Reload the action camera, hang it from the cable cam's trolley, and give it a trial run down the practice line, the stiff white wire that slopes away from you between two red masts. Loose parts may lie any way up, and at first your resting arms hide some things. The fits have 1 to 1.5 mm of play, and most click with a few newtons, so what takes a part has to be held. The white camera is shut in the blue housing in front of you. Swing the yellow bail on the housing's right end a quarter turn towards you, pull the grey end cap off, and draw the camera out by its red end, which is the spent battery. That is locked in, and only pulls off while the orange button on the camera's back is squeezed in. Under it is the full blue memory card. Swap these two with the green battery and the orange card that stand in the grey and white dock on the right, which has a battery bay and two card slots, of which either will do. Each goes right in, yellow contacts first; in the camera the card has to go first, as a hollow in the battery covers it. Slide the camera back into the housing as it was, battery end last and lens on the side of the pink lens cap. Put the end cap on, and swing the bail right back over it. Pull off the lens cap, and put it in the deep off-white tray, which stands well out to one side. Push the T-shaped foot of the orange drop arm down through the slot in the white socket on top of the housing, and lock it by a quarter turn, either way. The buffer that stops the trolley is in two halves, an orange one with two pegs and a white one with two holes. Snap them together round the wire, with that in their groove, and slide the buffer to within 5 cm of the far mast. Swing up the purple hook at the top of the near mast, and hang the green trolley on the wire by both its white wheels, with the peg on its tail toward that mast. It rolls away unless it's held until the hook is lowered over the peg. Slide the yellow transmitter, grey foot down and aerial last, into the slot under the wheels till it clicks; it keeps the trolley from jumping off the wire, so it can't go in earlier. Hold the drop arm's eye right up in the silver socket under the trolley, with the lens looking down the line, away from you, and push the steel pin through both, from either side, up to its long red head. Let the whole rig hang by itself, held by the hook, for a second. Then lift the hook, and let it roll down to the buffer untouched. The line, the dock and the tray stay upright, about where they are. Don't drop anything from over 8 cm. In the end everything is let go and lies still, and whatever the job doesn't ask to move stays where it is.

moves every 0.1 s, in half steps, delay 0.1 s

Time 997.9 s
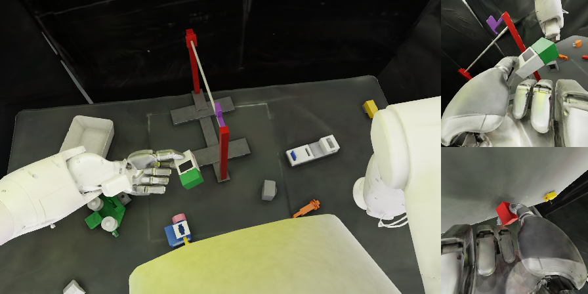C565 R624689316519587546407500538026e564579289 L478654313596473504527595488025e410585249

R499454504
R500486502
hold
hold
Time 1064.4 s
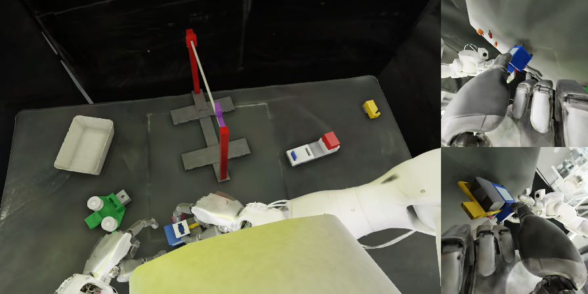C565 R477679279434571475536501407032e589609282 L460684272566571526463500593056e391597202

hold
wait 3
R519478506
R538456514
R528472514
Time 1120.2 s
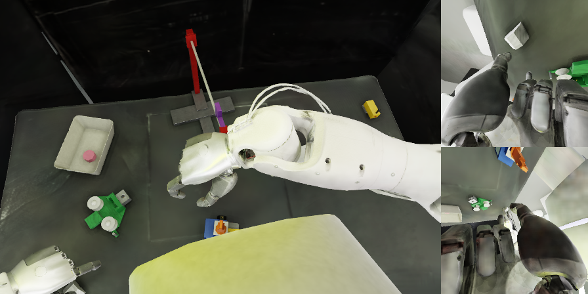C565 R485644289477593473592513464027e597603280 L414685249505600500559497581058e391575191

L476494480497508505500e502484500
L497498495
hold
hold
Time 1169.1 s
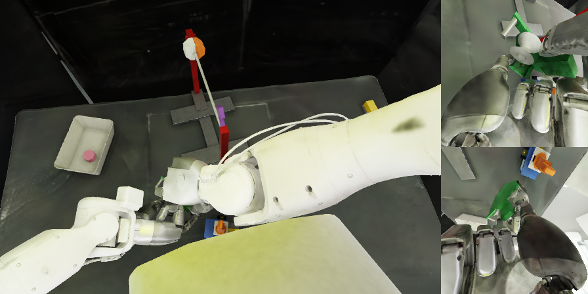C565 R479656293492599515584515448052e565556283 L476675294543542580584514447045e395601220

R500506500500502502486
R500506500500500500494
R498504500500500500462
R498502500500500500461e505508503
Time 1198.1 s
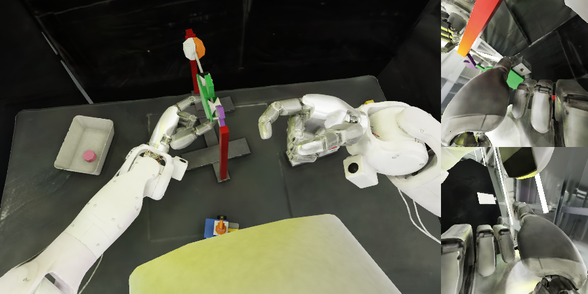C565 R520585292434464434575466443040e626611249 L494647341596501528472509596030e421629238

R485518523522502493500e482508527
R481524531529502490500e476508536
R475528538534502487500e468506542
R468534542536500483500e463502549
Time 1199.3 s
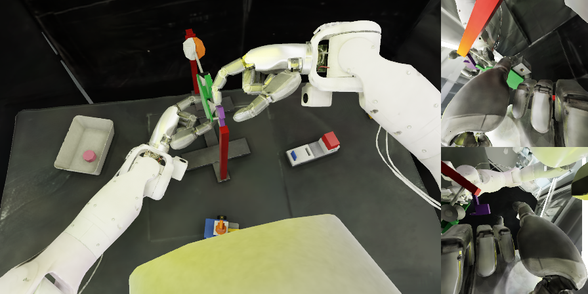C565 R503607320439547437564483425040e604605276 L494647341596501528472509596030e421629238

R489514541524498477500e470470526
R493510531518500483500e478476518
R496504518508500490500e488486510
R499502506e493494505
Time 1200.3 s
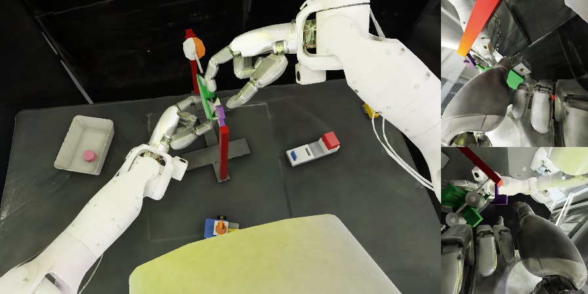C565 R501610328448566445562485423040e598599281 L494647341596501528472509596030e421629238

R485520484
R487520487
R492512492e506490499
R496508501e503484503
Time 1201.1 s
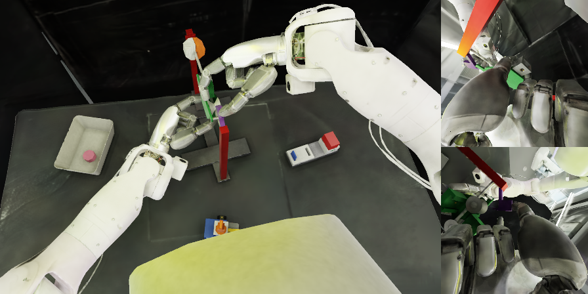C565 R498615327448566445562485423037e597599281 L494647341596501528472509596030e421629238

R495506515
R498504510
R496504507e497486503
R496504509e495486505
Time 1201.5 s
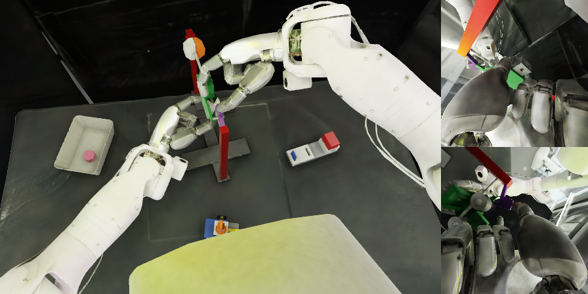C565 R497616330448566445562485423037e595598282 L494647341596501528472509596030e421629238

R498504510
R498506508
R498506508
R496506507
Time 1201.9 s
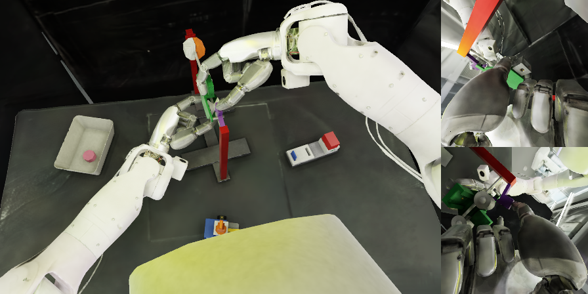C565 R496617332448566445562485423037e593597283 L494647341596501528472509596030e421629238

R497504505
R499502506
R498502508
R496502507
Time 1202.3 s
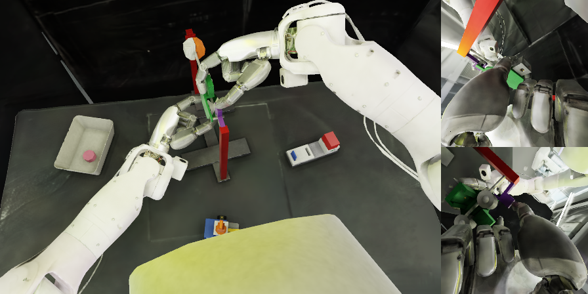C565 R496618333448566445562485423037e592597284 L494647341596501528472509596030e421629238

R497502505e497488503
R500504502e502488500
R502504500
R500506500
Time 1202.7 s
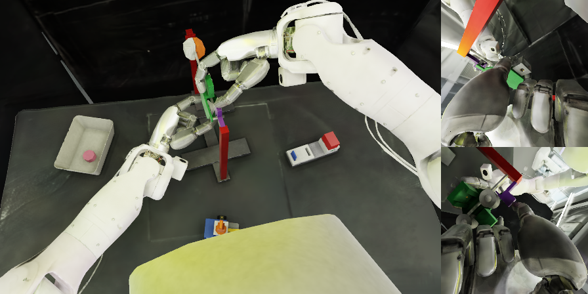C565 R496619334448566445562485423037e592596284 L494647341596501528472509596030e421629238

R500504500
R500504500
R500504500
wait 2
R500498500
R500494500
R500496500
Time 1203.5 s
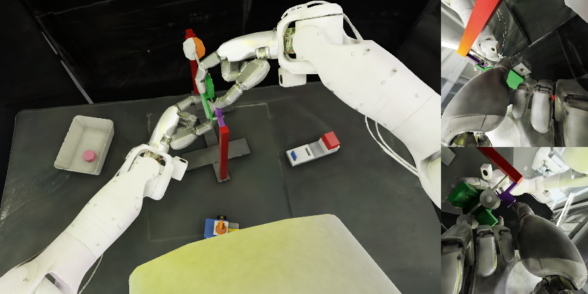C565 R496619334448566445562485423037e592596284 L494647341596501528472509596030e421629238

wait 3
L500500502
L499500504
L499500506
L499500506
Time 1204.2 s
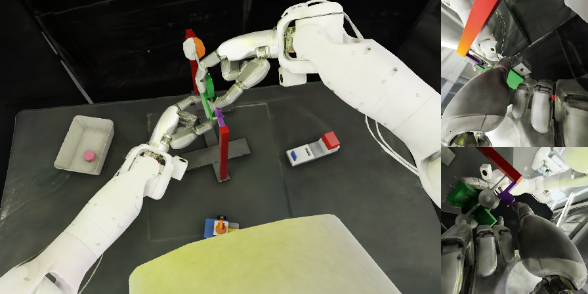C565 R496619334448566445562485423037e592595284 L494648342596501528472509596030e421629238

hold
hold
hold
hold
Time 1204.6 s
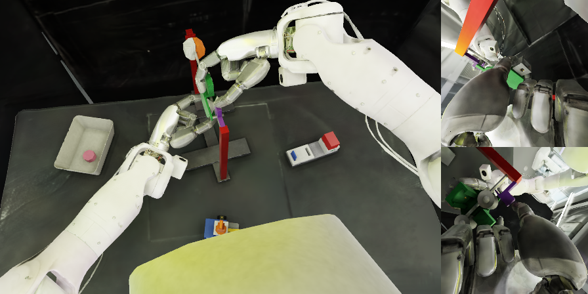C565 R496619334448566445562485423037e592595284 L494648342596501528472509596030e422629239

R507488508
R513476515
R522450523500500500505
R526432530500500500505
R528418533
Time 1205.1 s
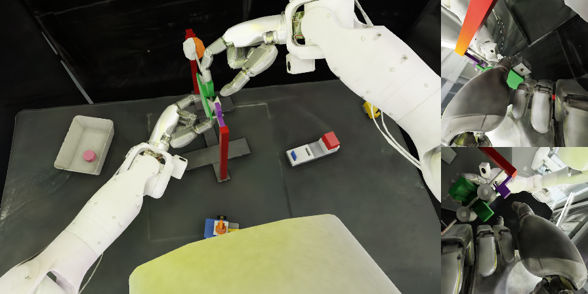C565 R499611338448566445562484423038e590591285 L494648342596501528472509596030e422629239

R528414531
R528412531
R528414531e472438506
R515450518e483458502
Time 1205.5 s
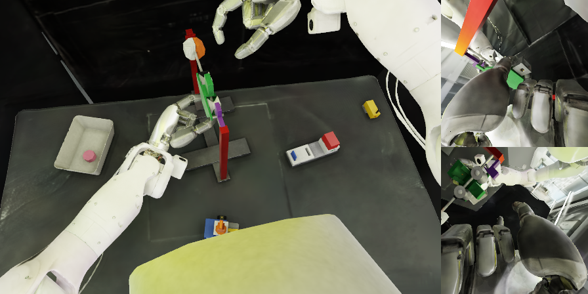C565 R506593345448566445562484423039e587583287 L494648342596501528472509596030e422629239

R503484503
hold
hold
hold
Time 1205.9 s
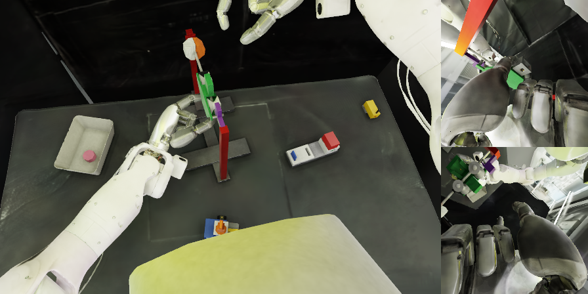C565 R507589346448566445562485423039e585578287 L494648342596501528472509596030e422629239

R501504504502502500500e502502500
R503514513504506499500e506504499
R506528528504512499500e509506498
R511542541506520499500e513510497
R519554551509526498500e522514495
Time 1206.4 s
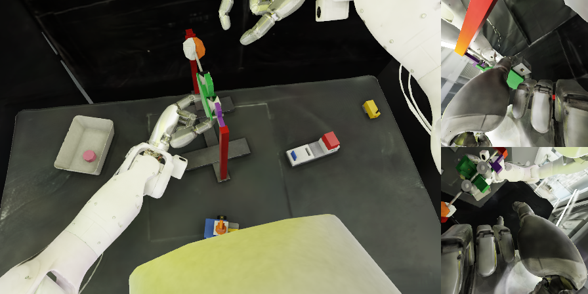C565 R508593350445568451556487419039e586579287 L494648342596501528472509596030e422629239

R529566562509530498500e524516493
R538576570509536498500e526516491
R547584574509542496500e531518490
R561590577509548496500e534520487
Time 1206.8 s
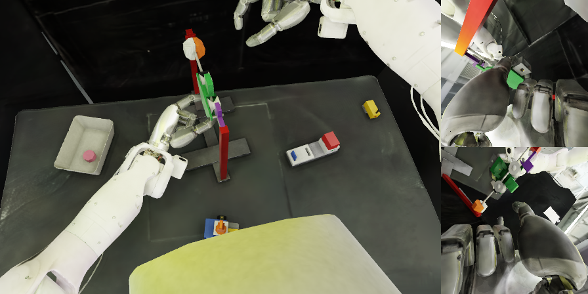C565 R514608364437571470534492406039e591583285 L494648342596501528472509596030e422629239

R577598576507552497500e536522485
R595604570505556495500e536522483
R613610564501560494500e537522481
R628612553499562494500e535520481
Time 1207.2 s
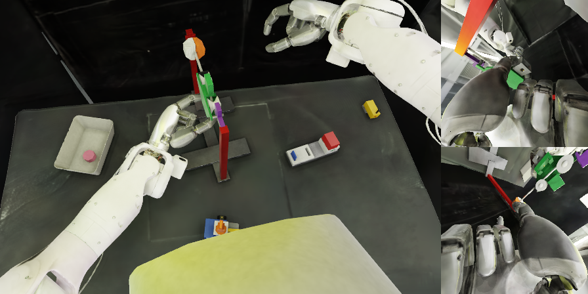C565 R532629380433574501495496400039e599587282 L494648342596501528472509596030e422629239

R641614537497564493500e535520479
R655614520497566493500e536518477
R664612501496566491500e534516475
R667606484494566490500e532516476
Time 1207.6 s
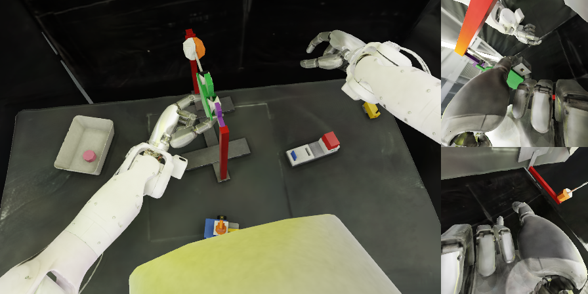C565 R563653386445578530448496415039e606591278 L494648342596501528472509596030e422629239

R665600467494564490500e530514476
R658590451492560490500e528512477
R646578440492554492500e526510477
R633566437493548492500e523508480
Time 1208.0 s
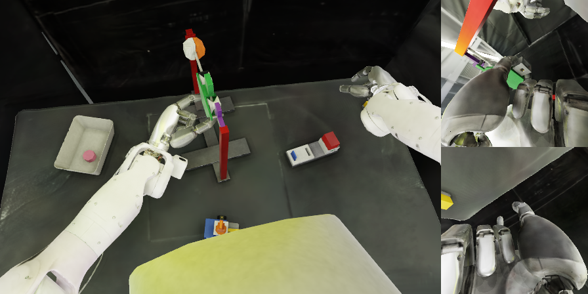C565 R597673378468583546415497447039e612594273 L494648342596501528472509596030e422629239

R614554437496542491500e518508483
R588542444497534493500e513506487
R563530456497524495500e510504490
R536516475498514498500e506502493
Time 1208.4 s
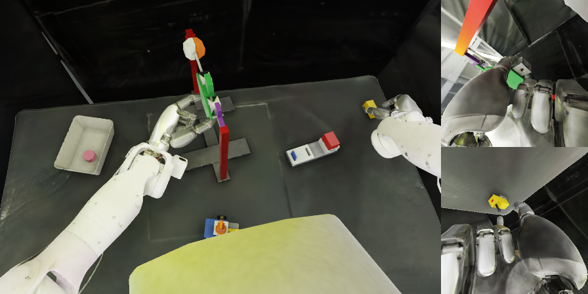C565 R619684366487586550404501473039e615595269 L494648342596501528472509596030e422629239

R514506491e503500497
R503500497
hold
hold
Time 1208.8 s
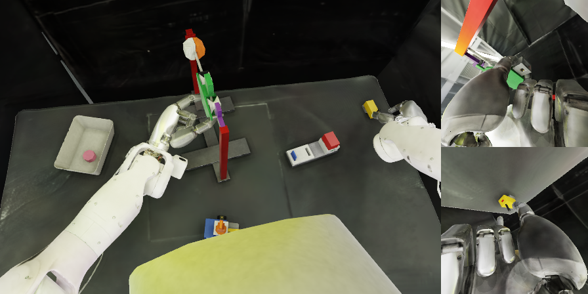C565 R622685363489586550403501477039e616596269 L494648342596501528472509596030e422629239

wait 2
R499510506
R497520512
R493524513
R495522511
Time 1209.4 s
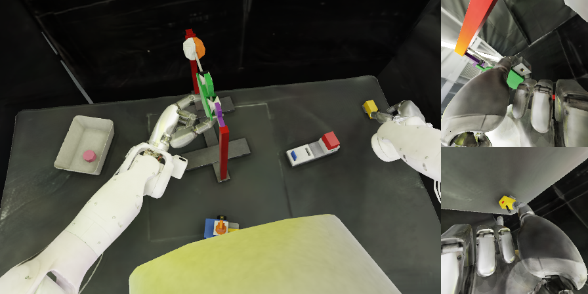C565 R622688365490586550403501478039e614598270 L494648342596501528472509596030e422629239

R495524511
R495524513e471514518
R494524511e471514518
R493518513
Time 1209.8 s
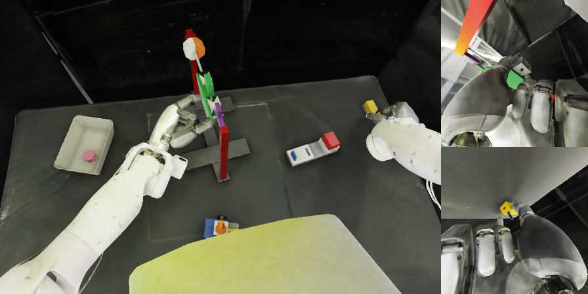C565 R621692368490586550402501478039e609601273 L494648342596501528472509596030e422629239

R496516507498500500492
R495512505498500500492
R497506503500500500464
R498502500500500500469
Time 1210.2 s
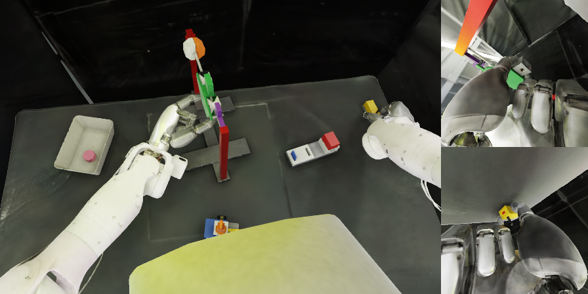C565 R621695369490586550403502478027e606604275 L494648342596501528472509596030e422629239

R498502500500500500482
R500500500500500500482
R500500500500498502482
hold
hold
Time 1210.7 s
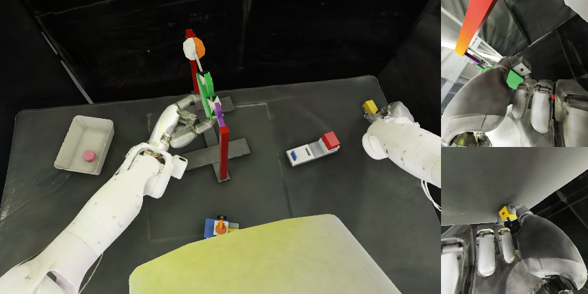C565 R620695369489586550403501477021e606604275 L494648342596501528472509596030e422629239

R500496500
R500492500
R502482500
R502474500
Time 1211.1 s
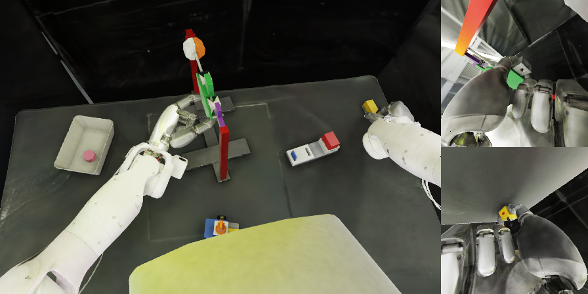C565 R620694369489586550403501477021e607603274 L494648342596501528472509596030e422629239

R502450502
R502430502
R503452503e512456501
R502486500e497482505
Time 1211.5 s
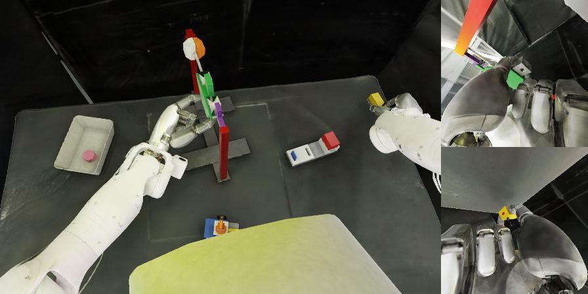C565 R620684369489586550403501477021e611596273 L494648342596501528472509596030e422629239

R498498502
hold
hold
R487498503500496500490e500500502
R455498510497486503490e498500502
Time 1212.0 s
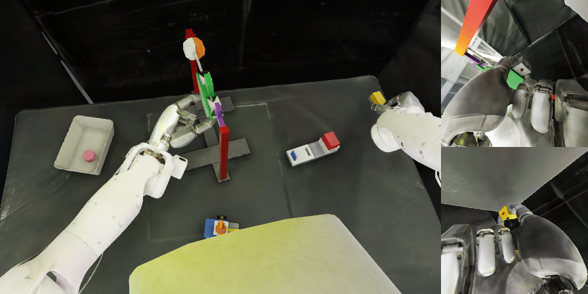C565 R620683369489586550403501477021e610593274 L494648342596501528472509596030e422629239

R412496518496474509490e495500505
R372490521495460513490e492500507
R338480520495448515490e490500506
R315468512495440515490e490500508
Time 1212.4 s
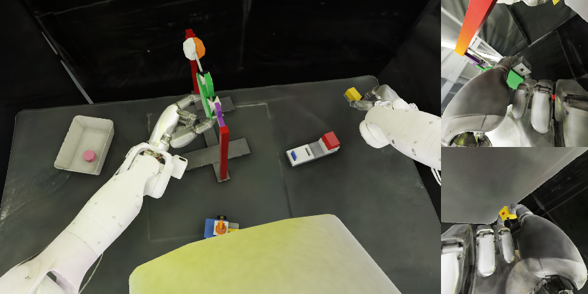C565 R598681373472586542411493455021e609593275 L494648342596501528472509596030e422629239

R301454501495434515490e488500510
R297438484497428514490e488500510
R303426467498426510490e488500508
R320418454501428506490e488500510
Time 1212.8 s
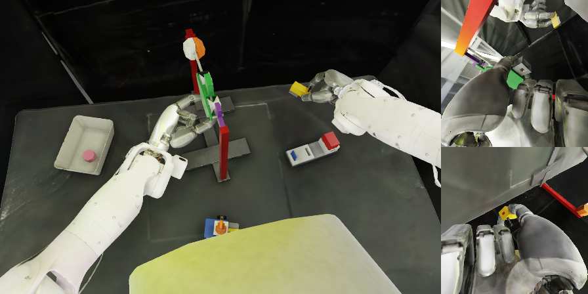C565 R556670372447583518446483418021e607593277 L494648342596501528472509596030e422629239

R340414444503430505490e488500508
R364412437506434501490e488500508
R391416437507442497490e490500506
R417424441508450493490e490500506
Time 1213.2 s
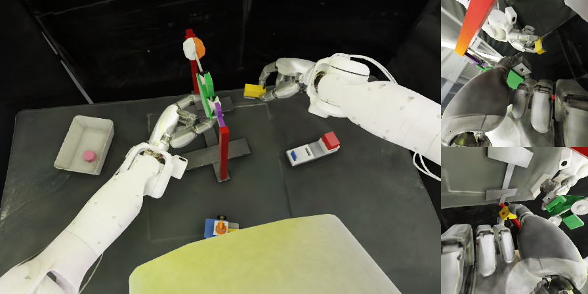C565 R524652360443582492493485401021e604593278 L494648342596501528472509596030e422629239

R438434447508458493490e491500504
R458448458508466493490e493498505
R474462470506476493490e495498503
R485478482503486497490e498500502
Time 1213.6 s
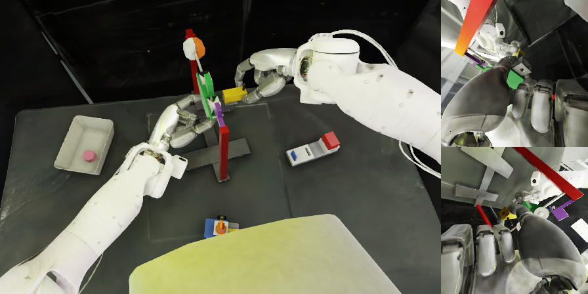C565 R512639350452586481521490403021e603593279 L494648342596501528472509596030e422629239

R495492493e500500500
hold
hold
hold
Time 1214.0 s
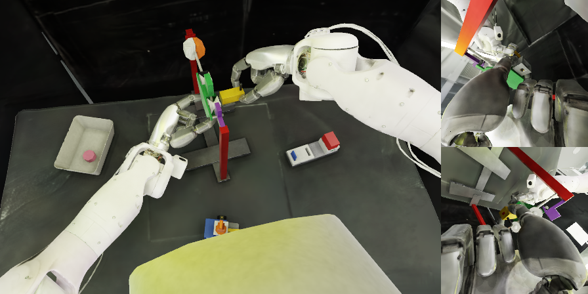C565 R511637349453586480525491404021e602593280 L494648342596501528472509596030e422629239

hold
R498500500502502500490
R495500497
R495500497502502500490
R494500499
R494500499
